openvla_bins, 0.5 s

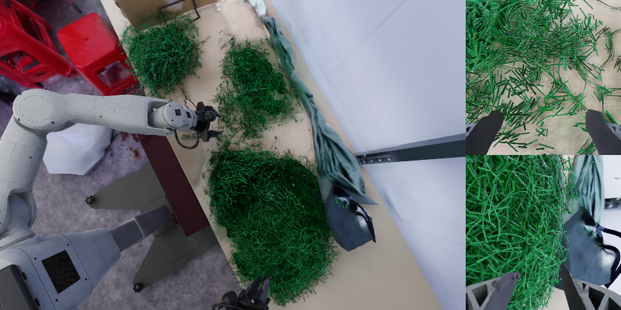R 95 385 738, 54 -47 70, 57 -41 -72, 36. L -50 -126 943, 60 -4 80, 17 98 -8, 65. Camera 1029, 0 -8 -100

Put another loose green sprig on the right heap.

128 128 128 128 128 128 115 125 124 141 129 128 125 203
